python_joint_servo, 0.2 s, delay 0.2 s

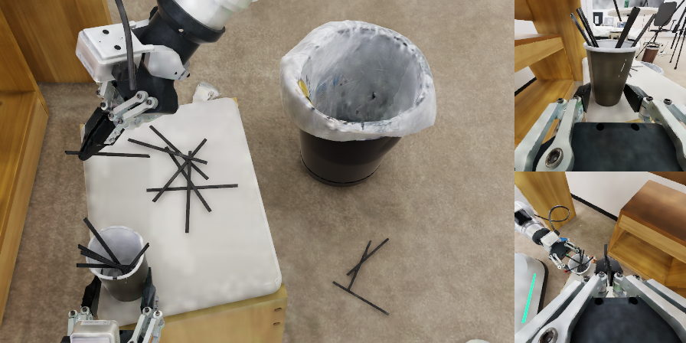R joints 56 51 -81 95 80 -26 -38, 499 63 614, 11 72 -68, 99 -9 7, 3. L joints 81 -58 -30 -126 -24 19 24, 434 95 455, 75 -62 -23, -64 -77 0, 56. Camera 130 149 1138, 39 -33 -86, -64 -77 0
right.servo_j([0.979, 0.895, -1.415, 1.661, 1.392, -0.448, -0.671])
right.gripper.move(0.003)
left.servo_j([1.420, -1.007, -0.524, -2.207, -0.427, 0.325, 0.412])
left.gripper.move(0.056)

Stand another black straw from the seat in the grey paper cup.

right.servo_j([0.796, 0.714, -1.340, 1.978, 1.557, -0.183, -0.291])
right.gripper.move(0.000)
left.gripper.move(0.051)
